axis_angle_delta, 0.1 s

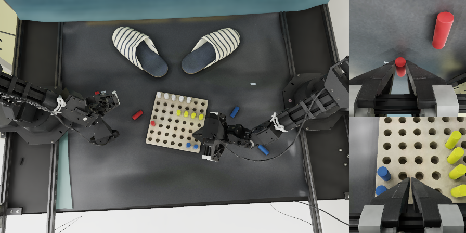R -100 -49 38, 19 72 -67, 97 -25 0, 0. L 45 282 24, 49 12 -86, -28 96 -2, 11. Camera -219 23 875, 22 -1 -98, -5 -100 0

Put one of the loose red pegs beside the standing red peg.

left position: -0.5 -1.1 5.2; rotation: -0.92 0.34 0.22 11.9; gripper: 0.0
